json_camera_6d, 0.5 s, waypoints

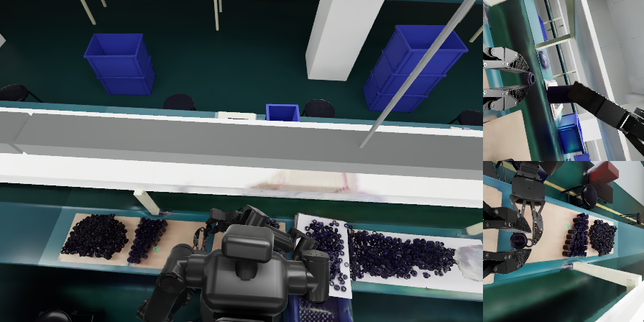R -173 341 1307, -71 32 62, 5 -86 50, 28. L -219 388 1388, 4 -85 52, 96 18 21, 22. Camera 1545, 1 -51 -86
{"right": {"position": [-0.173, 0.341, 1.307], "rotation": [-0.702, -0.390, -0.596, 0.051, -0.862, 0.505], "gripper": 0.028}, "left": {"position": [-0.219, 0.388, 1.388], "rotation": [0.273, -0.495, -0.825, 0.961, 0.177, 0.212], "gripper": 0.022}}

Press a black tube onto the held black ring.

{"right": {"position": [-0.196, 0.340, 1.314], "rotation": [-0.646, -0.420, -0.638, 0.057, -0.860, 0.507], "gripper": 0.016}, "left": {"position": [-0.219, 0.388, 1.388], "rotation": [0.274, -0.495, -0.824, 0.961, 0.177, 0.213], "gripper": 0.017}}
